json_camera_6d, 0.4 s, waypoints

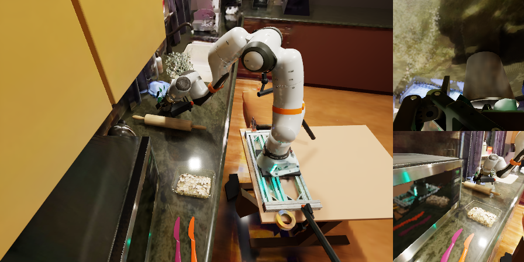R -187 -156 1258, -37 18 91, -80 43 -41, 88. Camera 841, 0 -69 -73
{"arm": {"position": [-0.187, -0.156, 1.258], "rotation": [0.469, 0.883, 0.016, -0.801, 0.433, -0.413], "gripper": 0.088}}

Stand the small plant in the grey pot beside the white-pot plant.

{"arm": {"position": [-0.187, -0.157, 1.258], "rotation": [0.469, 0.883, 0.017, -0.802, 0.434, -0.412], "gripper": 0.048}}
